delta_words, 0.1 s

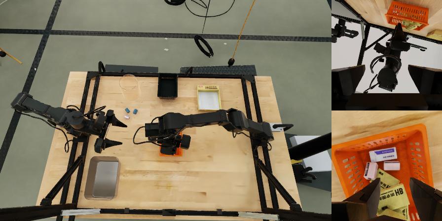R 20 930 233, -2 99 -11, -97 1 22, 31. L -181 808 242, 96 21 -17, 12 25 96, 80. Camera 1009, 0 92 40, 100 0 0

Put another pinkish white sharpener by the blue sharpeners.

R down 15 near 2 tipaway 0 open 1 L right 0 tipaway 0
